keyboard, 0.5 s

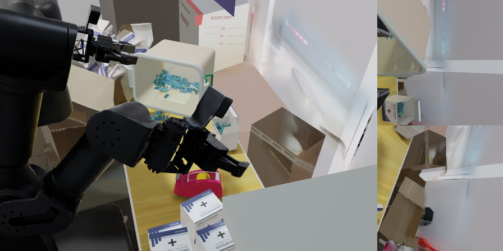R 98 581 579, 66 59 47, 59 -1 -81, 107. L -179 599 1051, 92 33 20, 22 0 -98, 66. Camera 877, 0 65 76, 100 0 0

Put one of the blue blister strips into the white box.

L> d38 f44 s20 k2 j9 x44
